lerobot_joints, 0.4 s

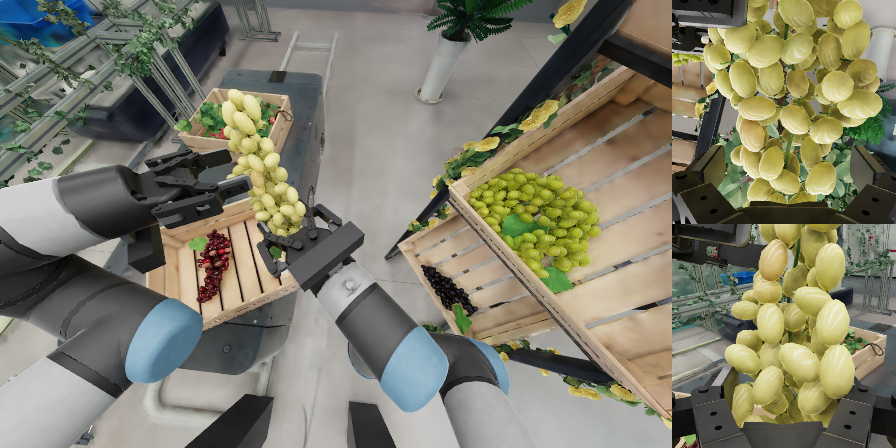R joints -183 -71 119 -215 -42 -7, 600 35 467, 69 71 -15, 71 -70 -5, 60. L joints -194 -78 109 -197 -123 -185, 628 89 551, 65 -73 -21, 70 68 -23, 85. Camera 449 -77 763, 43 4 -90, 10 -100 0
{"right_j1.pos": -183.4, "right_j2.pos": -71.3, "right_j3.pos": 118.8, "right_j4.pos": -214.7, "right_j5.pos": -41.5, "right_j6.pos": -6.7, "right_grip.pos": 70, "left_j1.pos": -194.3, "left_j2.pos": -77.7, "left_j3.pos": 109.1, "left_j4.pos": -197.0, "left_j5.pos": -123.5, "left_j6.pos": -185.4, "left_grip.pos": 100}

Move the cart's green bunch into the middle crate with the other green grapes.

{"right_j1.pos": -183.4, "right_j2.pos": -71.3, "right_j3.pos": 118.8, "right_j4.pos": -214.7, "right_j5.pos": -41.5, "right_j6.pos": -6.7, "right_grip.pos": 24, "left_j1.pos": -193.0, "left_j2.pos": -79.4, "left_j3.pos": 110.5, "left_j4.pos": -196.6, "left_j5.pos": -124.8, "left_j6.pos": -185.0, "left_grip.pos": 100}
